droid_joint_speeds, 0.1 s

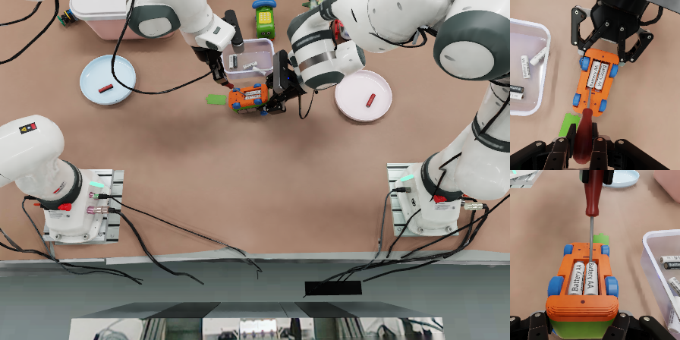R joints 56 21 0 -134 125 152 -154, 284 -33 47, 2 72 -69, 100 -3 0, 61. L joints 29 42 -82 -131 43 134 -4, 300 76 154, -10 -20 -97, -97 -21 15, 23. Camera -242 -14 1030, 28 0 -96, -2 -100 -1

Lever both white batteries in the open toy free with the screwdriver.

[0.00, 0.00, 0.00, 0.00, 0.00, 0.00, 0.00, 0.76, 0.15, 0.07, 0.01, -0.14, 0.11, 0.23, 0.03, 1.00]
